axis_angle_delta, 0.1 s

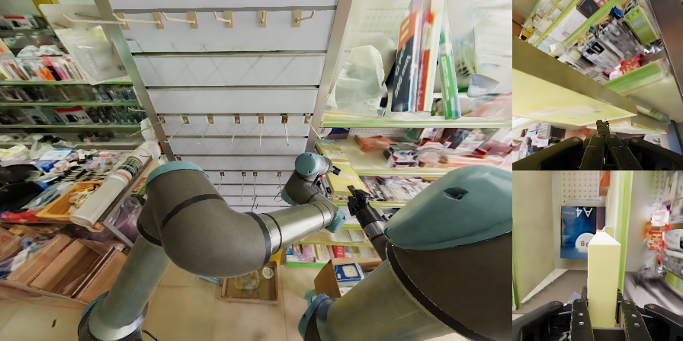R 564 -408 41, 99 11 -1, -1 1 -100, 29. L 675 -344 85, 61 -58 -54, 69 72 0, 0. Camera 72 -15 594, 75 2 -67, 2 -100 -1

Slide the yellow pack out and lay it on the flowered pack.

right position: 0.0 0.0 0.4; rotation: -0.89 -0.44 -0.12 0.1; gripper: 0.0
left position: -0.8 1.0 0.2; rotation: -0.09 -0.01 -1.00 0.4; gripper: 0.0
